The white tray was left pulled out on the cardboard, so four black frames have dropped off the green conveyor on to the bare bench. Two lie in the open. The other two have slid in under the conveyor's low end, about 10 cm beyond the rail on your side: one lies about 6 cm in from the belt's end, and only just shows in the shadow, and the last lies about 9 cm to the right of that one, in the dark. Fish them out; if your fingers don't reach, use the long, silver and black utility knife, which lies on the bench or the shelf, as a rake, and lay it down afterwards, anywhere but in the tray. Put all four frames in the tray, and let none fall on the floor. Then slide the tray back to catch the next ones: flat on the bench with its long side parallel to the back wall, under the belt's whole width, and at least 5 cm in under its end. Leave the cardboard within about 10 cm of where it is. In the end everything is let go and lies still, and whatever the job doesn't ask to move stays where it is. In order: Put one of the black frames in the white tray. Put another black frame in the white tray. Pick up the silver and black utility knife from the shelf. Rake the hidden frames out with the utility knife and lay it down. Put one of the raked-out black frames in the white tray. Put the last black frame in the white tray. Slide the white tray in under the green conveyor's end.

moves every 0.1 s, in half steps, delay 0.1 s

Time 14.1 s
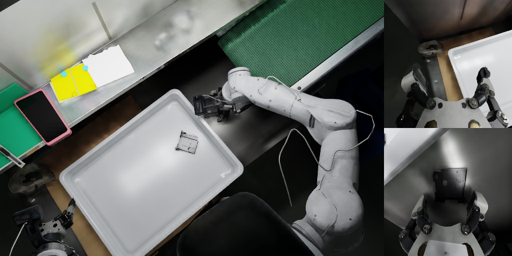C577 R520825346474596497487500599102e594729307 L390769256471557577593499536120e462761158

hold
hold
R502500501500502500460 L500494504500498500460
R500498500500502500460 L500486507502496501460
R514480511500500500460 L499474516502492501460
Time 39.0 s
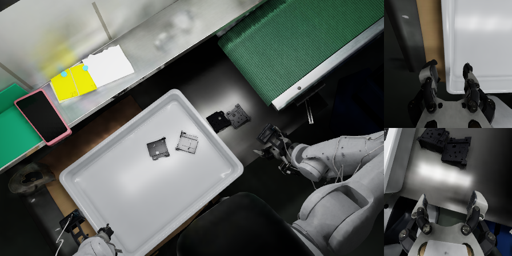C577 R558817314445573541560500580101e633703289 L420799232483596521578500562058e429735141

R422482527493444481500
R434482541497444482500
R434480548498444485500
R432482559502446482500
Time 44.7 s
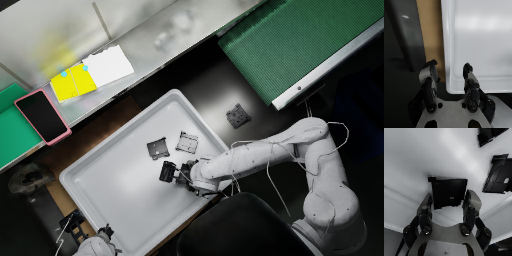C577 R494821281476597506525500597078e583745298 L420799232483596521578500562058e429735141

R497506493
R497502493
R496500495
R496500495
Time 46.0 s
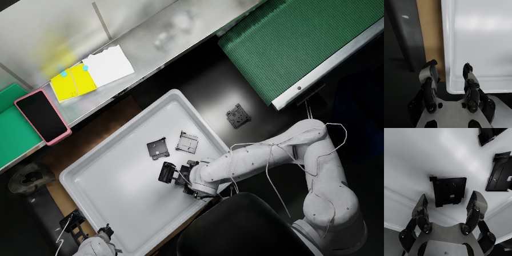C577 R493819279475596508531500595101e583746298 L420799232483596521578500562058e429735141

R515402521505548508500
R536400541504546509500
R554412560506540509500
R578442575504534505500
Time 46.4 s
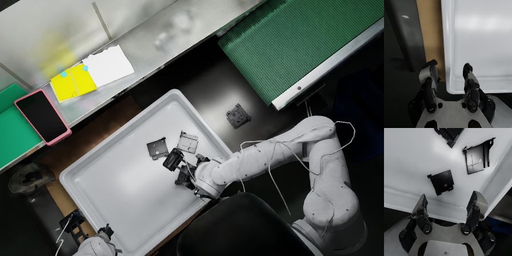C577 R498801286474595519559499581102e589743299 L420799232483596521578500562058e429735141

R588466574498524503500
R597484589502516501500
R596494591503510499500
R596506591501508498500
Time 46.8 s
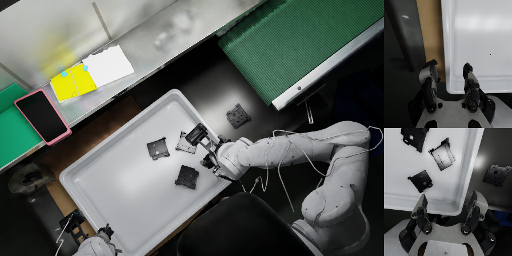C577 R515794301475594523570501571102e609739294 L420799232483596521578500562058e429735141

R593512596501508498500
R590526601502510497500
R584538600502508497500
R568554595499508497500e521492482
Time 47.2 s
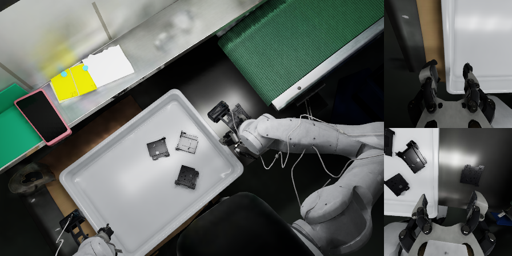C577 R532798320476594525573501568102e623728290 L420799232483596521578500562058e429735141

R555566589499510497500e502520485
R529562563500508500500
R514550542
R503534525498502499500
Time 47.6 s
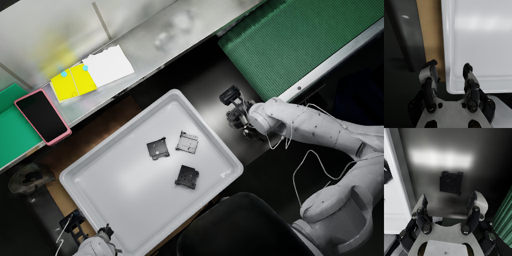C577 R541810336478594526576500565102e624729288 L420799232483596521578500562058e429735141

R502522520
R498510511
R500502504
hold
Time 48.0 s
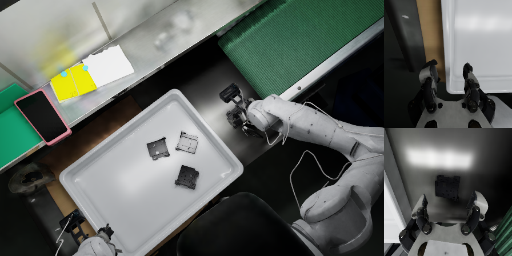C577 R542814339479594526577500564102e622733288 L420799232483596521578500562058e429735141

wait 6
R494518501502504501500
R490536501502508501500
R490546494498508499500
R493542496498508499500
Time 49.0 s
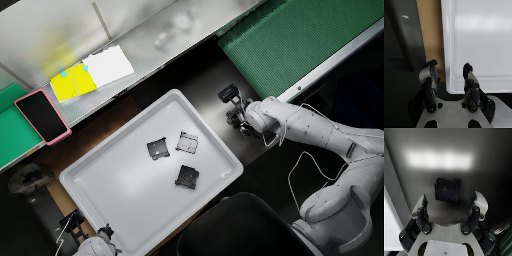C577 R540818339479594527579500562102e620735287 L420799232483596521578500562058e429735141

R497532498500506500500
R499524497
R501518498500504500500
R501514498
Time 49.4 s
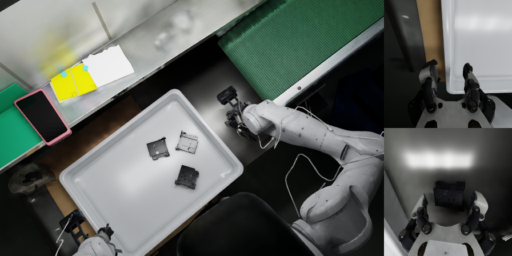C577 R539824339480594528581500559102e618739286 L420799232483596521578500562058e429735141

R500510496
R500506496
R502504497
hold
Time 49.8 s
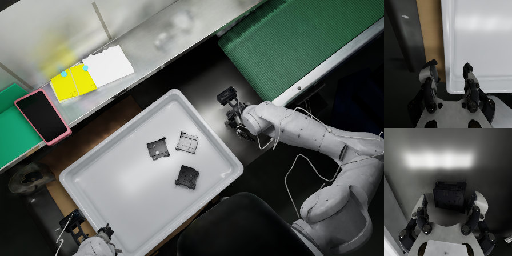C577 R539825339480594528581500558102e618740286 L420799232483596521578500562058e429735141

hold
hold
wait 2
R500500500500500500460
R500500500500500500460
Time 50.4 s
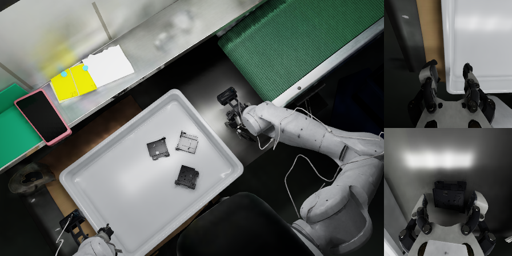C577 R539825339480594528581500558095e618739286 L420799232483596521578500562058e429735141

R502478501500496500460
R503456502500494500460
R494414501500488500460
R485384493500482500460
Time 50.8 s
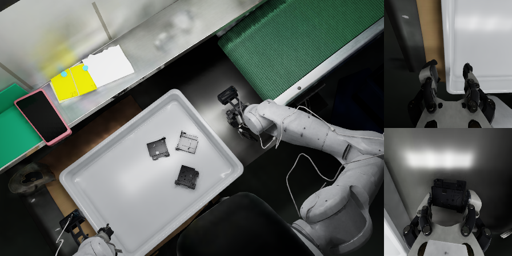C577 R540819338480594527580500560079e619737287 L420799232483596521578500562058e429735141

R450388474503482502490
R423410449503486502490
R397446424501490503490
R387470417501492503490
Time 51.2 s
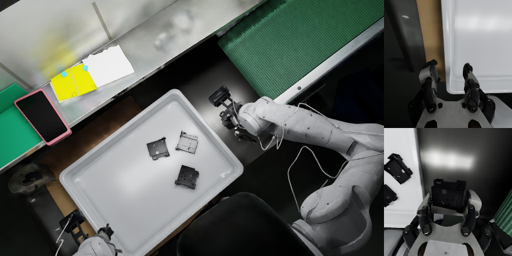C577 R530801331478594525574499568079e617734291 L420799232483596521578500562058e429735141

R382492410499494502490
R382500414
R383502412500494504490
R385504412
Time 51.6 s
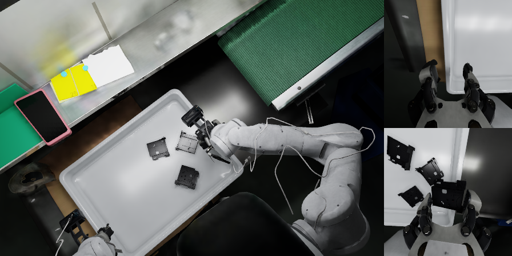C577 R507800313477594525572499569078e600744294 L420799232483596521578500562058e429735141

R387508413
R387512413
R389524417
R392534416
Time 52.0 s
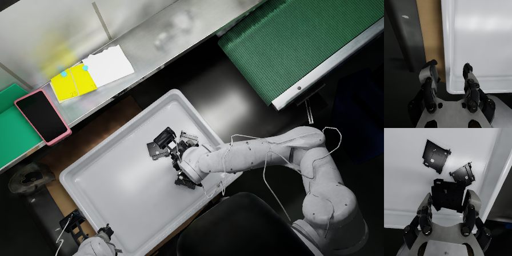C577 R485802296476594525572500570078e577752292 L420799232483596521578500562058e429735141

R400550419
R408566421
R431566440
R452558456
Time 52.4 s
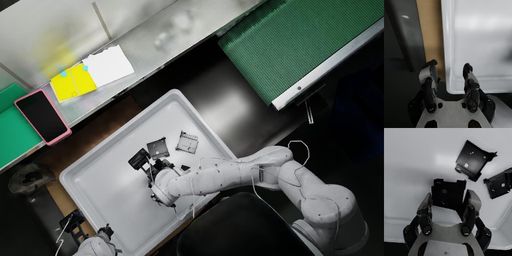C577 R464812282475593525571500570078e558758279 L420799232483596521578500562058e429735141

R472544473e473520438
R481530481e482518442
R491522485
R494514491
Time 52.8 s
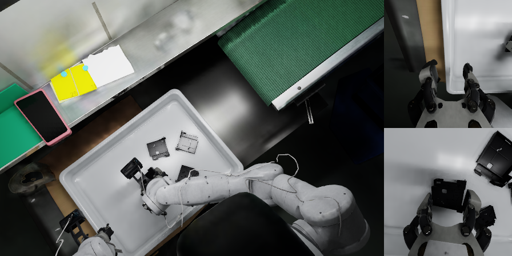C577 R458820277475594525571500570078e552762269 L420799232483596521578500562058e429735141

R497506498
Re498504485
Re499504487
R500502496
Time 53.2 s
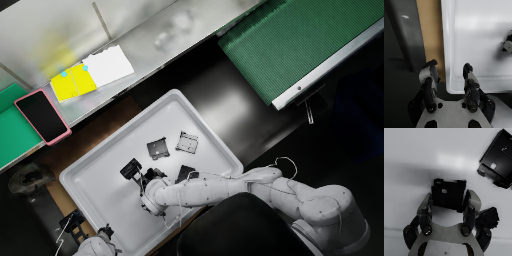C577 R458822276475594525571500570078e552762266 L420799232483596521578500562058e429735141

hold
hold
hold
hold
R500498500498498499525 L500504500
